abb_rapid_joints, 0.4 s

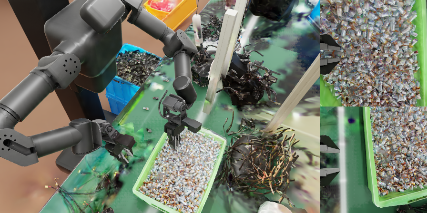R joints -30 -90 78 -145 -104 1 -55, 258 -269 133, 43 0 -90, -9 -99 -5, 29. L joints -60 13 -78 -81 125 37 59, 423 -122 129, 19 -35 -92, -31 -91 28, 15. Camera 592 -646 1133, -25 55 -79, 91 42 0
T_ROB_R: MoveAbsJ [-29.8,-90.2,77.5,-145.2,-103.5,1.4,-55.5], vmax, fine, tool0;
T_ROB_R: g_MoveTo 29.1;
T_ROB_L: MoveAbsJ [-60.2,12.9,-77.8,-81.0,124.6,36.6,59.0], vmax, fine, tool0;
T_ROB_L: g_MoveTo 14.7;

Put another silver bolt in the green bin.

T_ROB_R: g_MoveTo 28.9;
T_ROB_L: MoveAbsJ [-59.8,10.3,-78.2,-77.5,123.5,35.7,57.1], vmax, fine, tool0;
T_ROB_L: g_MoveTo 0.0;
